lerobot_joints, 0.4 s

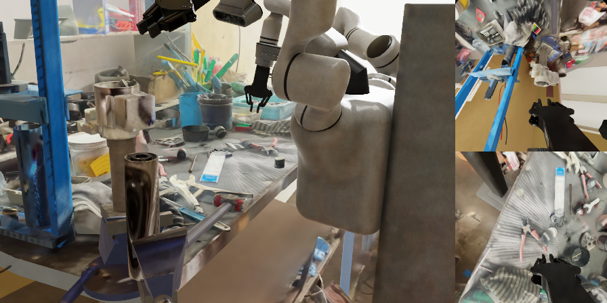R joints 65 54 -110 -49 -91 -102 68, 430 -330 117, 15 9 -98, 83 53 18, 17. L joints -6 45 50 97 53 112 -119, 208 361 395, 23 84 -48, -97 17 -15, 23. Camera -332 928 429, 54 -79 -30, -82 -57 0
{"right_j1.pos": 64.6, "right_j2.pos": 54.1, "right_j3.pos": -109.5, "right_j4.pos": -48.9, "right_j5.pos": -90.9, "right_j6.pos": -102.5, "right_j7.pos": 68.2, "right_grip.pos": 27, "left_j1.pos": -6.3, "left_j2.pos": 45.1, "left_j3.pos": 49.7, "left_j4.pos": 97.0, "left_j5.pos": 53.4, "left_j6.pos": 112.4, "left_j7.pos": -118.5, "left_grip.pos": 38}

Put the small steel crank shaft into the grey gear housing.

{"done": true}
